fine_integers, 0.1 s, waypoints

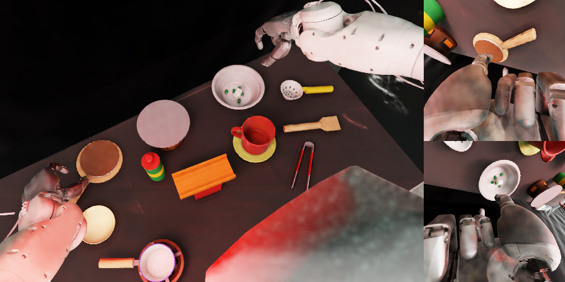R 602 -326 157, 8 16 -98, -92 40 -1, 44, tips -48 -71 200, -43 -121 199, -23 -78 100, -3 -80 92, 15 -86 82. L 573 277 73, 24 -30 -92, 79 61 0, 44, tips -47 75 196, -45 128 198, -19 78 98, 0 79 92, 19 85 82. Camera 203 79 817, 34 -20 -92, -51 -86 0
60235,-32565,15730,-16331,24956,1363,4372,-4801,-7060,20028,-4320,-12106,19929,-2281,-7821,10024,-284,-8008,9237,1507,-8604,8175,57326,27694,7317,12194,24917,-2383,4360,-4683,7527,19628,-4536,12794,19764,-1902,7825,9813,47,7926,9236,1908,8520,8164

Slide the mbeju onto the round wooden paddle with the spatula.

60281,-32518,15761,-16333,24995,1360,4614,-4801,-7067,20026,-4315,-12095,19927,-2275,-7812,10033,-285,-8009,9237,1504,-8609,8170,57291,27760,7276,12181,24959,-2386,4554,-4672,7550,19622,-4522,12759,19758,-1896,7816,9823,53,7917,9246,1907,8521,8163
